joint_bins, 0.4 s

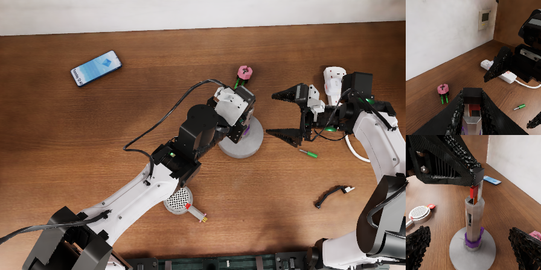R joints -11 97 65 -45 -75 -76, 345 -151 204, 25 93 -25, 97 -26 0, 88. L joints -41 91 54 23 6 2, 362 -85 244, 66 -71 -24, -73 -68 0, 21. Camera 33 24 906, 35 0 -94, -4 -100 -1

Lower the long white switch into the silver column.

128 128 128 128 128 128 238 128 130 125 134 128 129 19
